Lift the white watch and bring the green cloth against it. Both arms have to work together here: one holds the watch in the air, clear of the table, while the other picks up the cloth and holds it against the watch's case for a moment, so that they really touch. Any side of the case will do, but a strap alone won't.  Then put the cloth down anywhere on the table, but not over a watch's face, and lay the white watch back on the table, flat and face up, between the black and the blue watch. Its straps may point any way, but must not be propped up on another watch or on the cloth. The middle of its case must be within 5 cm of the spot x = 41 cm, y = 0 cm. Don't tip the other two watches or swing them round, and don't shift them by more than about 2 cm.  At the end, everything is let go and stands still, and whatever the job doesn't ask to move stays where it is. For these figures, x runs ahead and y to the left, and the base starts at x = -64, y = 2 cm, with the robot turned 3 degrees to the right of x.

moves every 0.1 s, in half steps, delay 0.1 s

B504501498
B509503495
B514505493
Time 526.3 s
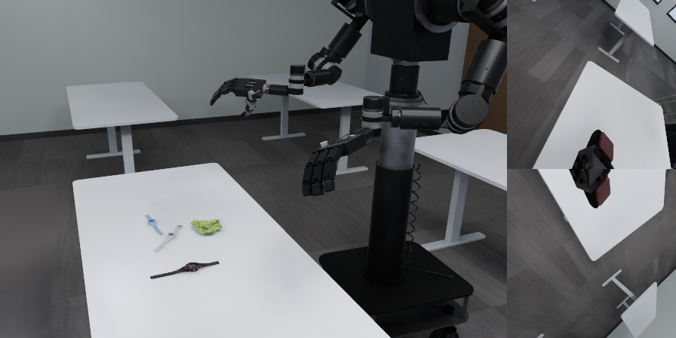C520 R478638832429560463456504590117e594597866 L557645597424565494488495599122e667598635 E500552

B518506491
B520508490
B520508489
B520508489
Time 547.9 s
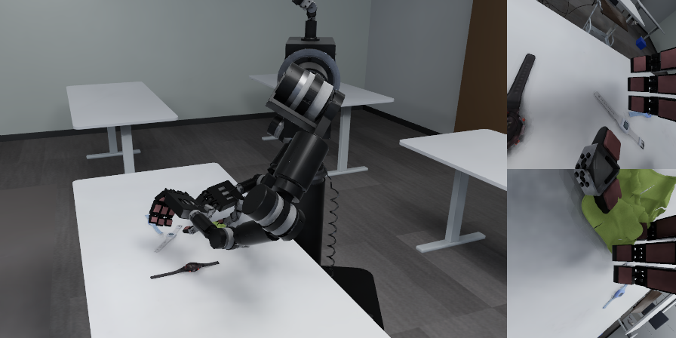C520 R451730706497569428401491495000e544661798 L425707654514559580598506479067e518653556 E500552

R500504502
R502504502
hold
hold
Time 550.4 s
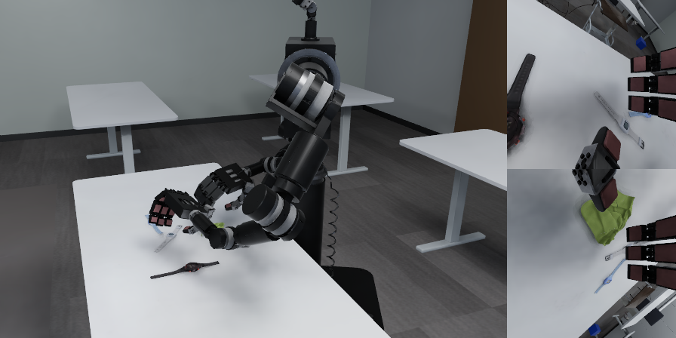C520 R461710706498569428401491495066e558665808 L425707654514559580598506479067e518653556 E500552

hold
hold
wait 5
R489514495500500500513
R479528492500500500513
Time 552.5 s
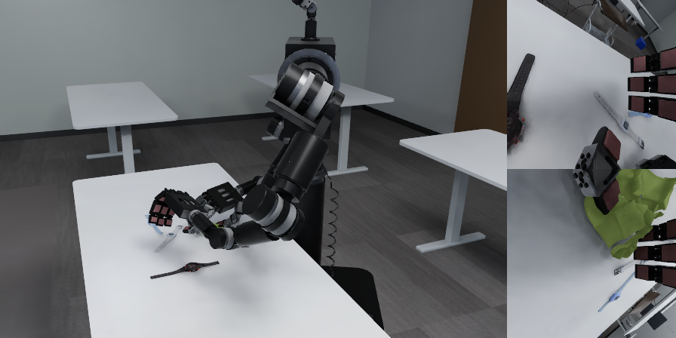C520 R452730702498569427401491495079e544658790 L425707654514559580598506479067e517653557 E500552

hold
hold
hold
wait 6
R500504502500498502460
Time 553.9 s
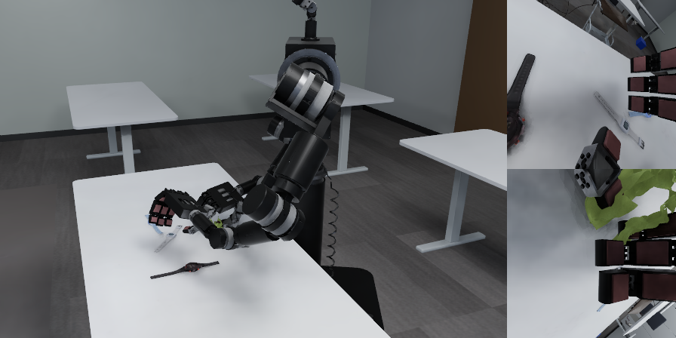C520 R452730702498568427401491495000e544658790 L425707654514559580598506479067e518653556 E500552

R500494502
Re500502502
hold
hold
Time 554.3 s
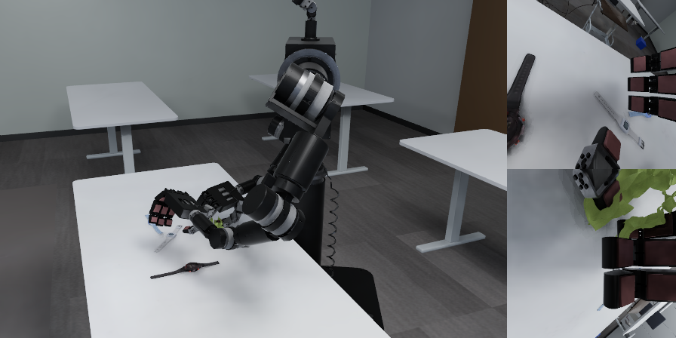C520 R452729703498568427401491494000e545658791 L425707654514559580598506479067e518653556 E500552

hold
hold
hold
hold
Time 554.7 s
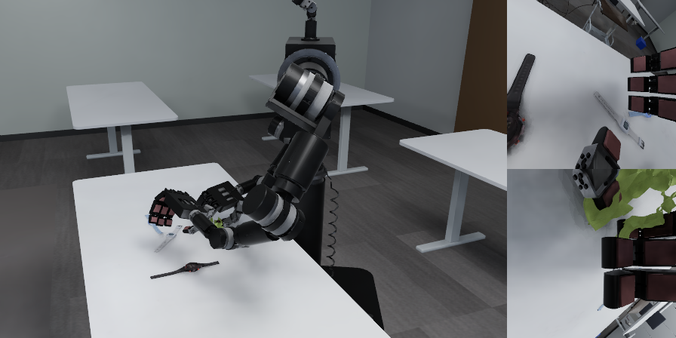C520 R452729703498568427401491494000e545659792 L425707654514559580598506479067e518653556 E500552

hold
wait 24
R498486504
R497470506
R492440517498502498500
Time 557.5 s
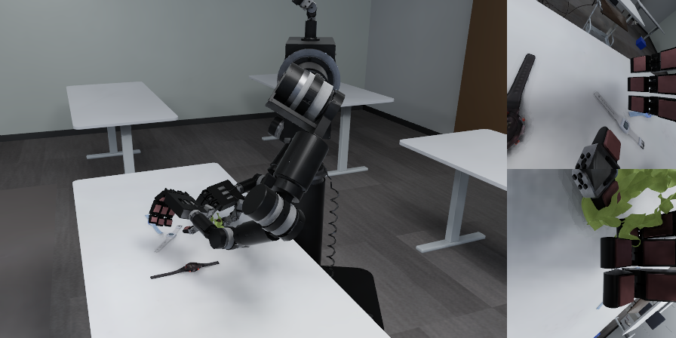C520 R452727703498568427401491494000e546660795 L425707654514559580598506479067e518653556 E500552

R489414526496504497500e513524577
R479422545478514489500e514518567
R476436553463522480500
R473456560463526478500 L496502519
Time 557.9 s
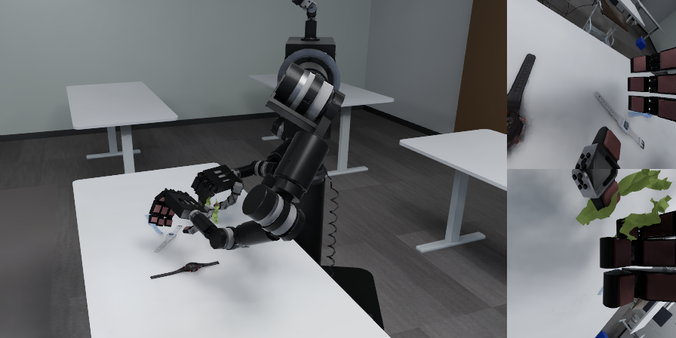C520 R448711710497560420400498502000e549664807 L425707654513559580598506479067e518653557 E500552

R472468556461526477500 L492506537
R474472555461526476500e524504511 L487510574500498500500
R474472555463526476500e523502507 L482514603
R476474551463524478500 L485524611502498500500
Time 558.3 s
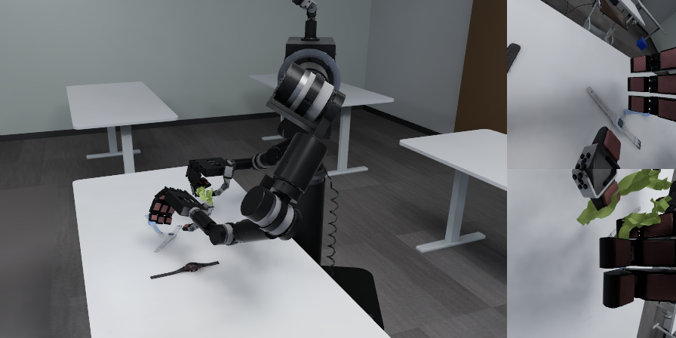C520 R442703721488535407404519520000e556664809 L422710665512559580598506481067e516656566 E500552

R478474549465524480500 L484534607
R484482536476516485500 L489530578
R490488521485510492500 L493524547
R495496511494506497500 L496514521
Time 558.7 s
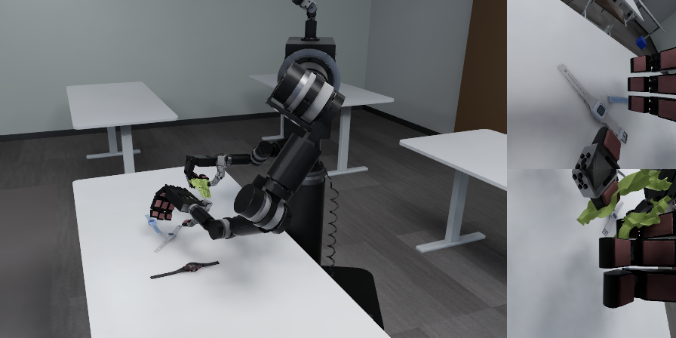C520 R438698731477516404411537528000e561664807 L419716685512559580598506481067e511661583 E500552

L499502506
hold
hold
L496510500
L490520501
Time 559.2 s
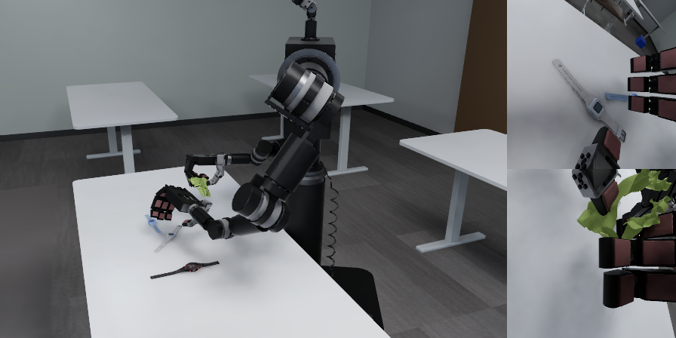C520 R438698732475514404412538528000e562664806 L419718686512559580598506481067e509662588 E500552

L486534504
L482546504500498500500e491506560
L488540503e501506558
L498530500
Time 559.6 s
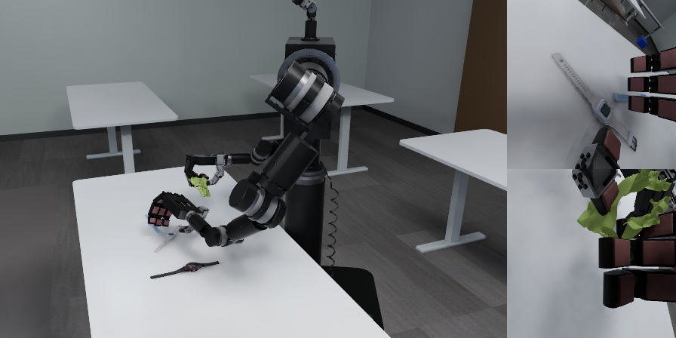C520 R438698732475514404412538528000e562664806 L416726687511558580598506482067e508662595 E500552

L505522491
L510514487
L514508482
L514504480e521506487
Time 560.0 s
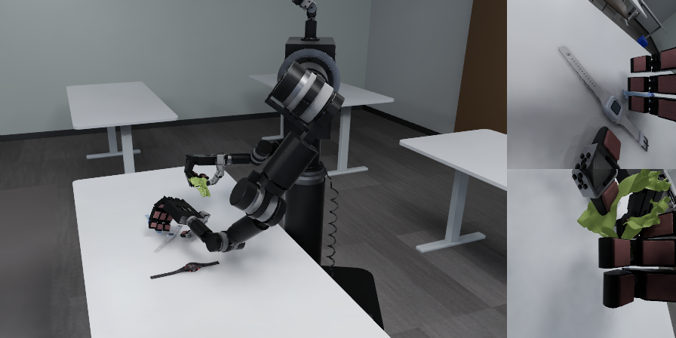C520 R438698732475514404412538528000e562664806 L418729685512558580598506482067e509663597 E500552

L515502478e522506485
L515502478
L514502480
L514502482
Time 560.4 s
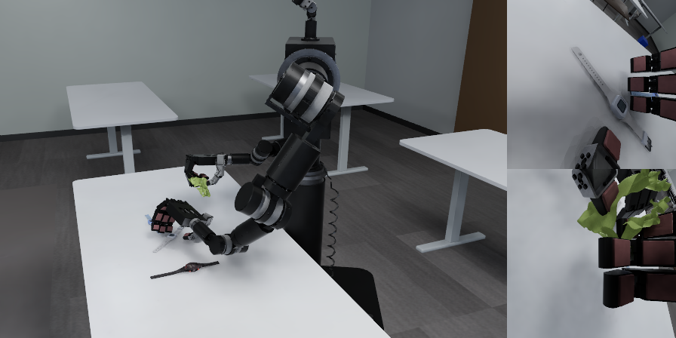C520 R438698732475514404412538528000e562664806 L421729680512558580598506482067e512663594 E500552

L503502490
L489502495
L481502496
L477502497
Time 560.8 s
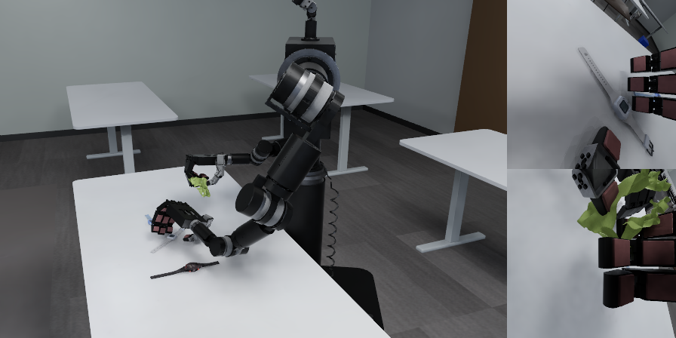C520 R438698732475514404412538528000e562664806 L420729679512558580598506482067e512663593 E500552

L481502496
L486500498
L492500499
hold
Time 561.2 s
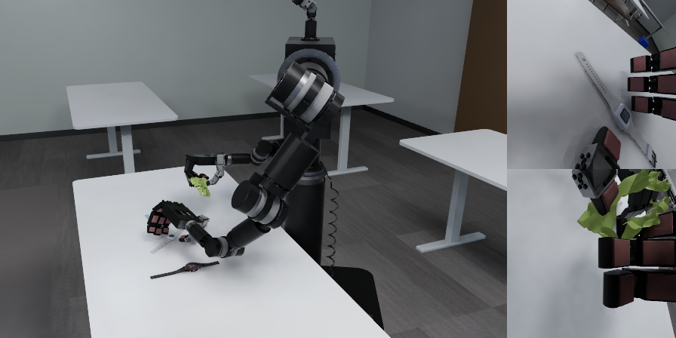C520 R438698732475514404412538528000e562664806 L416729678511559580598506482067e509662595 E500552

hold
hold
L498500502500504500500
L495500505500508500500
L489500505500512502500
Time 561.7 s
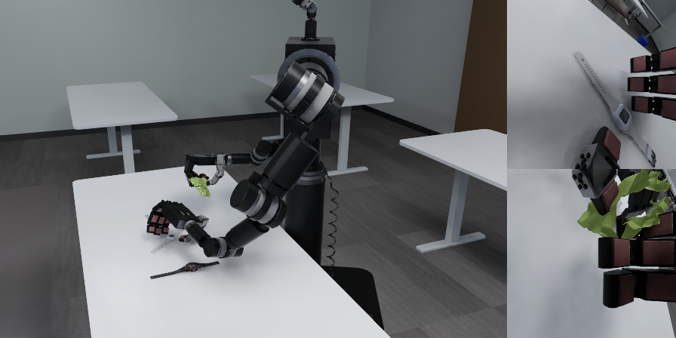C520 R438698732475514404412538528000e562664806 L416729678514558580598506479067e507662597 E500552

L485500508500518502500
L487500508498514500500
L489500505498510500500
L494500501500506500500e485492554
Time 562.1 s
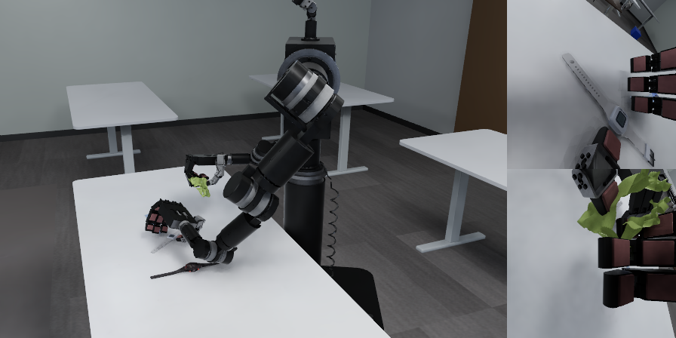C520 R438698732475514404412538528000e562664806 L414729679522558578595506469067e502660605 E500552

L496500502
hold
hold
hold
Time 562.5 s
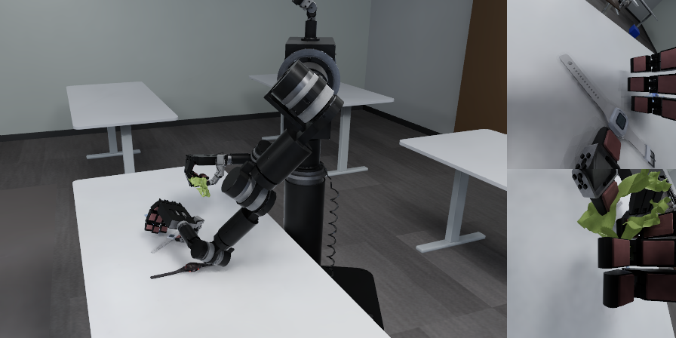C520 R438698732475514404412538528000e562664806 L413729680522558578595506469067e500659611 E500552

hold
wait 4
L500504500
L500504500
hold
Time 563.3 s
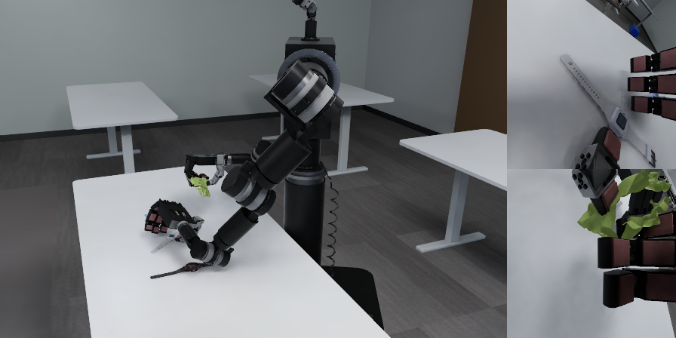C520 R438698732475514404412538528000e562664806 L413729680522559578595506469067e500659611 E500552

hold
hold
hold
hold
hold
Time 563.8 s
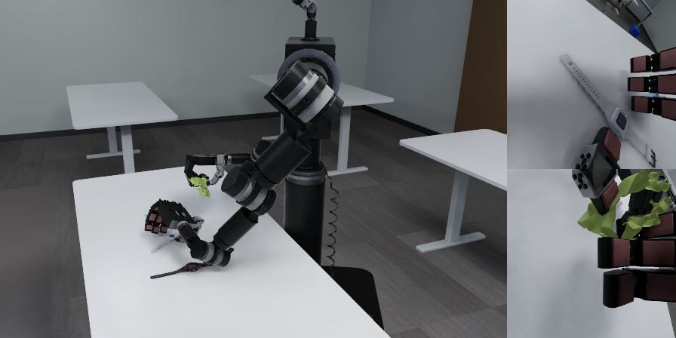C520 R438698732475514404412538528000e562664806 L413730680522559578595506469067e500659612 E500552

L502502500
L504504500
L502506500
L502506500
L502504500
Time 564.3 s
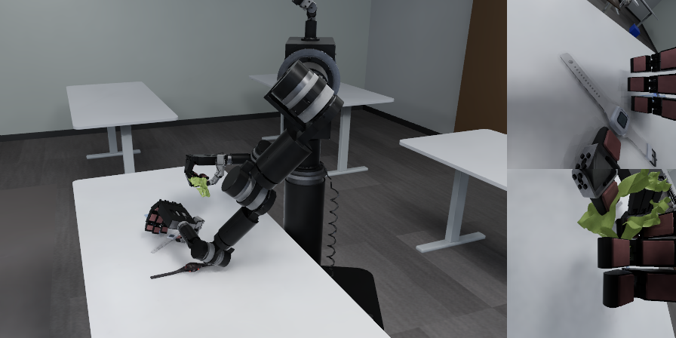C520 R438698732475514404412538528000e562664806 L414730680522559578595506469067e500659612 E500552

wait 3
L500502500500498500500
hold
L500500500500496498500
hold
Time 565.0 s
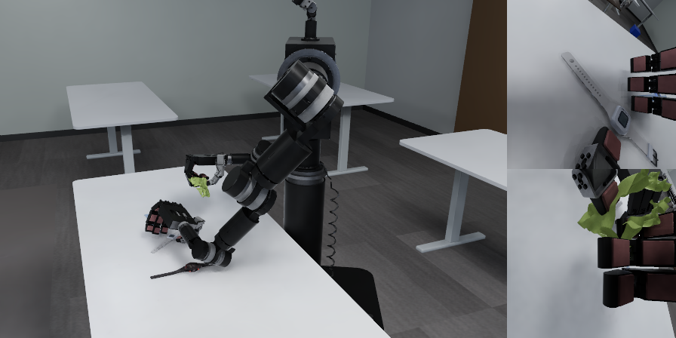C520 R438698732475514404412538528000e562664806 L414730680521559578595505470067e501659612 E500552

L500498502500496498500
Le512510450
Le509510446
L503502496
